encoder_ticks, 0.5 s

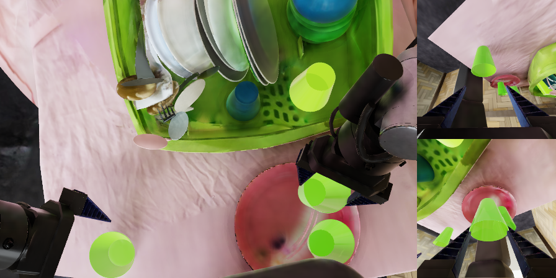R joints -55 -83 52 -129 -101 77 4, 210 -198 150, -18 20 -96, -60 -80 -5, 77. L joints -39 94 -48 -127 119 61 -2, 195 183 158, -23 -48 -85, 87 -50 5, 98. Camera 182 1 974, 18 -4 -98, -21 -98 0
1419,1101,2643,583,895,2919,2092,77,1599,3118,1501,607,3397,2744,2025,98

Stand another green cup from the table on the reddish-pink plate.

1414,1125,2664,599,915,2943,2107,36,1587,3093,1486,614,3368,2766,1990,98
